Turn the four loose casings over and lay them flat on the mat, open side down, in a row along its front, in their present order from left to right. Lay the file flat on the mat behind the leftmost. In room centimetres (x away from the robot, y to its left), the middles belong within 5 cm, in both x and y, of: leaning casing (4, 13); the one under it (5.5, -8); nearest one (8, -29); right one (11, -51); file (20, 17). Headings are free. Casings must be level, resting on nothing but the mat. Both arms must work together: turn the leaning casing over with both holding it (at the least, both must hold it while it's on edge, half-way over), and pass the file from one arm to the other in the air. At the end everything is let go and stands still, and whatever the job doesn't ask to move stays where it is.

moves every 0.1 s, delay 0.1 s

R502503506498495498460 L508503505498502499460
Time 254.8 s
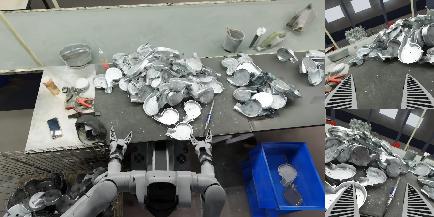C562 R573809372500536593594468512119e551773210 L441810373499537593594531489119e389746234

R504506511496491496460 L517505509495505499460
R508511526491480492460 L536507520491511498460
R511516537488471489478 L550511528487515496485e486538554
R515513548487467487487 L556507536487517497493e482537580
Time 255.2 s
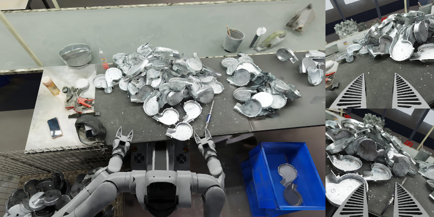C562 R576815376485547587586464535061e566787222 L451816376509549587594524477063e387751243

R516513550487466486500 L554503542489517498500
R520513550487465485500 L550501544490517498500
R521513549487465484500 L545499544490516499500e491472604
R520510544488465483500e576436599 L530494539490511499500e499476585
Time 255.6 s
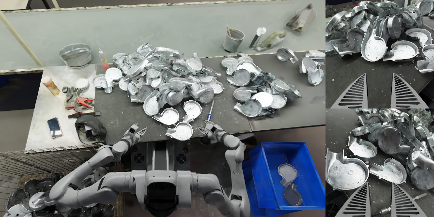C562 R581826394456571555547466581053e610792266 L477824386534566567586508449060e381758278

R523505540489465483500e558424597 L524490533489508499500e505490571
R525500530491470483500e534435583 L522484528482507497500e513499577
R527488527495475485500e516448572 L525480524474506495500e521495588
R521479524499480488500e510453555 L526472517465505493500e530478600
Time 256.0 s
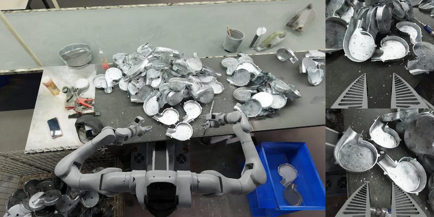C562 R583834400452584525508476597053e626775294 L484827390540577550582494443060e383755301

R515478520500482490500e507455545 L526465511457504492500e539459606
R512476518501484491500e505456537 L524460509456503492500e547445603
R508476517501485493500e502458534 L522456509456503492500e556433596
R506476517501485493500e499457534 L516457513465502494500e554415578
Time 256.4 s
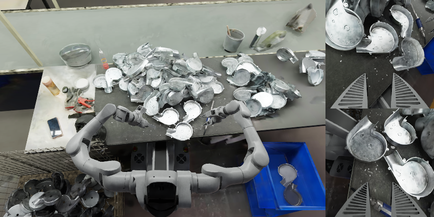C562 R587835401460591507480484597053e628760311 L493826386550587503578457454060e395745330

R505476517501485493500e495457535 L510460516474500496500e554404559
R503476518500481492500e489451542 L505463517481499497500e555404542
R502476519499478490500e481448549 L500468519486498498500e562412533
R503476519497469486500e464439565 L501471517487497497500e568427526
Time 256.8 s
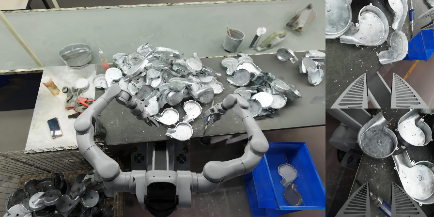C562 R588835401468594493460493591053e624747325 L497821385553581477574442467060e412724348

R503476520495461482500e443437576 L503474514488497497500e573445522
R507477521497456480500e433449572 L512477510487494493500e560470518
R511477523499453479500e430465560 L522478507486490488500e546491514
R512482524509460485500e468456523 L532484503494485484500e494493496
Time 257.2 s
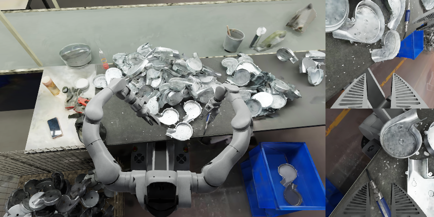C562 R592833401491597476427510568053e613732341 L500816385561573467571432482060e425711353

R512493517516470494500 L538491499503481482500
R517502508520482503500 L533496496508478483500
R519507508522489507500 L531495496509478483500
R512516505515495507500 L527493497508481485500
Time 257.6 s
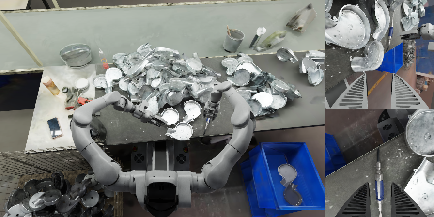C562 R600834407505600502406504535053e613719340 L516814384584554491554416496060e410712345

R503521504507499505500 L522495497506484487500e460525471
R502520502 L513499497504490492500e475522480
R500516501 L507501498502493495500
R499508502 L503501500501497498500
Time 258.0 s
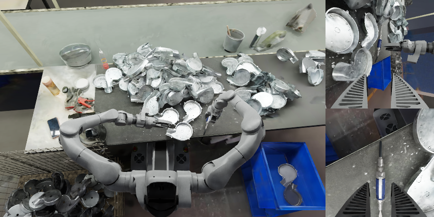C562 R601840408501600508406498534053e620720333 L523812383590543507544410498060e398718337

R500503502
R500500502
R500500502
R500500502
R500499502
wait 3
R500504501
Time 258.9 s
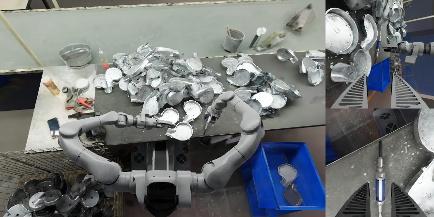C562 R601842408501600508406498534053e620721333 L523812383590542509543410498060e397719336

R500508502
R501511502
R501511501
R500511501
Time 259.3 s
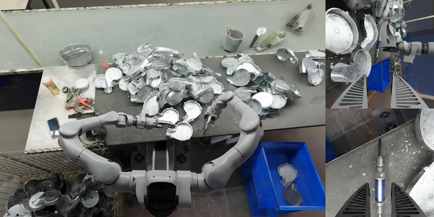C562 R602845409501600508406498534053e619722334 L523812383590542509543410498060e397719336

R500510501
R501510501
R501510501
R500509501
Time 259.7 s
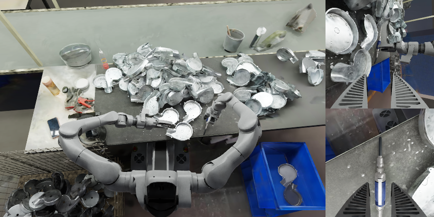C562 R602849410501600508406498534053e618724335 L523812383590542509543410498060e397719336

R500508501
R500506501
R500506501
R500506501
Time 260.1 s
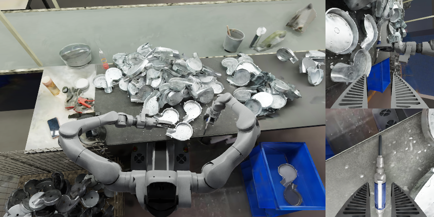C562 R602851410501600508406498534053e618726336 L523812383590542509543410498060e397719336

R501506500
R500504500
hold
hold
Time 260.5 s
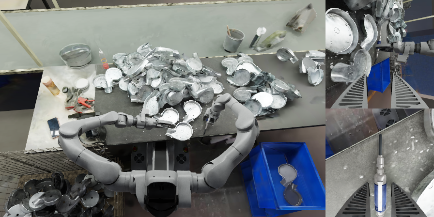C562 R602853410501600508406498534053e618726337 L523812383590542509543410498060e397719336

hold
hold
R500500500500500499460
R500500500500500499460
R500500499500500500464
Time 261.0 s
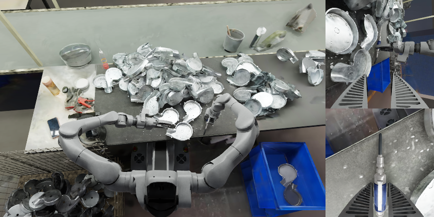C562 R602853411502600508406499534028e617726337 L523812383590542509543410498060e397719336

R500500500500501500473
R499494498500501500473 L500500500500499499500
R499488497500500500473
R499470492
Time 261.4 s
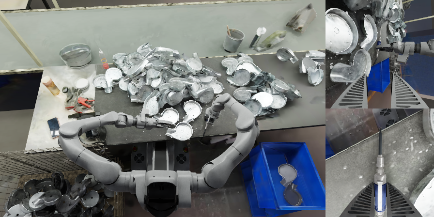C562 R601852410502600508406499534028e618725336 L523812383590542509542409498060e397720336

R497455487
R485451484500499503490 L500501499
R477455482501497504490
R464468477502494507490e516494474
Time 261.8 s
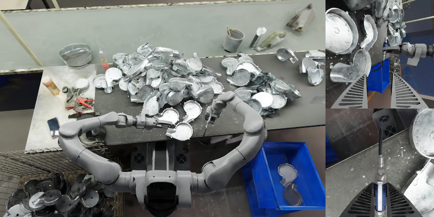C562 R597837405500600508406497533028e622718330 L523812383590542510542409499060e397720335

R453477476502492509490e516502474
R447485474502492510490
R446488473503491510490
R445488475503491510490
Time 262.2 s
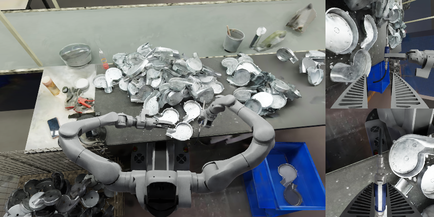C562 R576828393485598510403483520028e627718320 L523812383590542510542409499060e397720335

R443488475503491510490 L500501500
R443488475503491510490e507512488 L500501500500499499500
R443487475503491510490e506513491
R448492473502492510490
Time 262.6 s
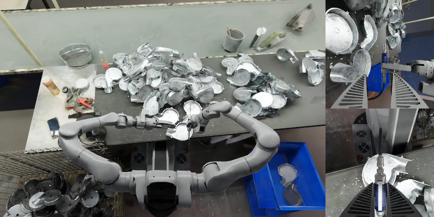C562 R555823384472595511405471508028e630720316 L523813383591541510541409499060e396720335

R451493475502492509490
R460493481502494507490
R468494485501495506490
R479496491501497504490
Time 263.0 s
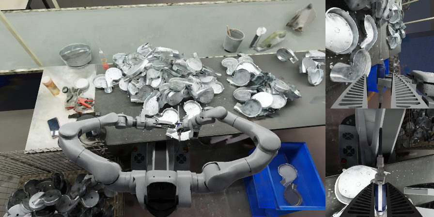C562 R537820375460591509408460498028e631722315 L523813383591541510541409499060e396720335

R487498494501498502490
R494499498
R498500500
hold
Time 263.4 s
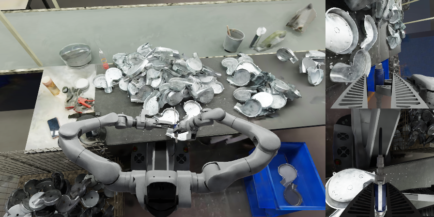C562 R533820373458590509409458496028e630723315 L523813383591541510541409499060e396721335

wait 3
L508504500
L517508501
L526511500
L530514500
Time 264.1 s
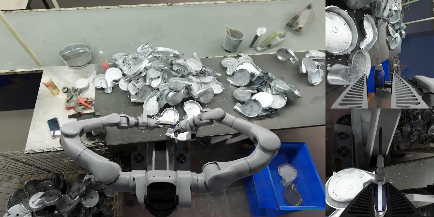C562 R533820373458590509409458495028e630723315 L528815383591541511541409499060e399722338

L523512499
L516509499e508511508
L508504500e502508503
L502505499
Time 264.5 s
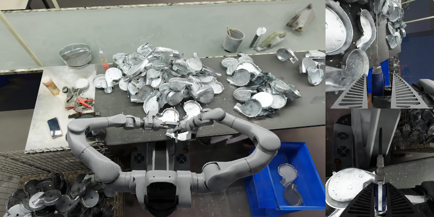C562 R533820373458590509409458495028e631723315 L535818383591540511541409499060e403725343

L500502500
hold
hold
L500501501500500500460
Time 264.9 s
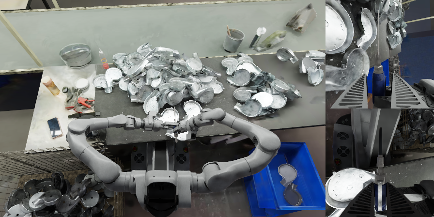C562 R533820373458590509409458495028e631723315 L535818383591541510541409499060e403726343

L500500501500500500460
L500500500500500500460
L501498500500500500472
L501499500500500500472
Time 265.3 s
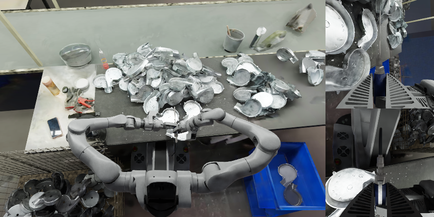C562 R533820373457590509409458495028e631723315 L535819383591541511541409499029e403726343

L501499500500500500472
L501499500
L500499500
L500499499
L500499499
R500500500500500500529 L501499500
R500500500500500500529 L501499500
R500500500500500500526 L500499499
R500500500500500500506
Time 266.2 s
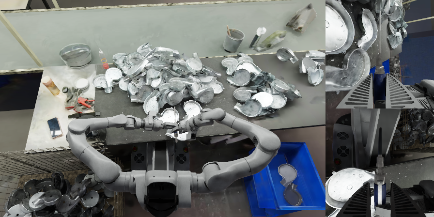C562 R533820373457590509410458495053e631723315 L535819383591541510541409499029e403726343

hold
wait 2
R504491499
R508483498
R512471497 L497501501500501500490
